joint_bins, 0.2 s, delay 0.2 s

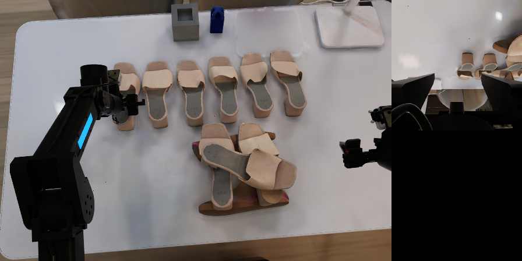R joints -20 95 46 -9 -10 -17, 361 -352 207, 53 0 -85, 1 100 1, 76. L joints 0 166 131 -33 12 2, 590 220 45, 33 -18 -93, 12 98 -15, 48. Camera 233 45 804, 32 -4 -95, -11 -99 0

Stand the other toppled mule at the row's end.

128 128 128 128 128 128 232 128 127 127 129 128 128 13
